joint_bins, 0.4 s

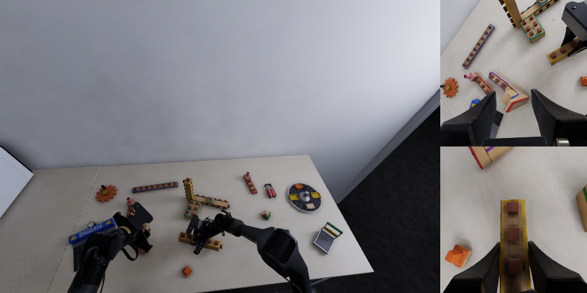R joints 46 119 -71 55 32 -67, 246 97 54, -3 59 -80, 94 -27 -23, 31. L joints -8 55 -56 0 64 35, 227 266 271, 53 -7 -85, -60 -74 -31, 47. Camera -40 7 971, 69 -4 -72, -3 -100 2

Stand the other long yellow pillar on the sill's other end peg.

113 120 136 131 136 170 48 123 133 132 125 116 124 202
